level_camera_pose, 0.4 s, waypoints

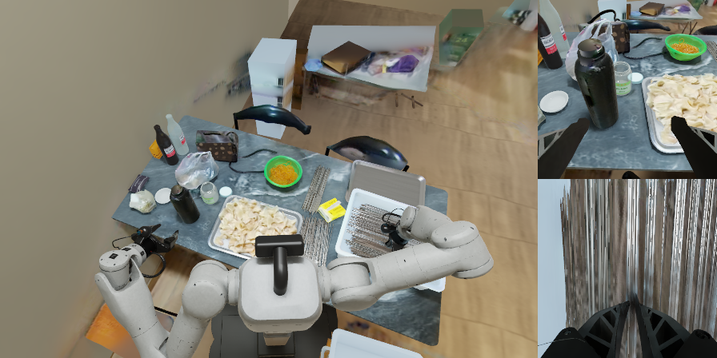R 490 1184 434, -8 100 2, 38 1 92, 11. L -390 1011 436, 29 58 76, 94 -3 -33, 82. Camera 1287, -1 84 55, 100 1 0
R623796359492600502538501592011 L402753359529558576594497467082

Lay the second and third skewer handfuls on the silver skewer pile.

R622779359493600504554501584000
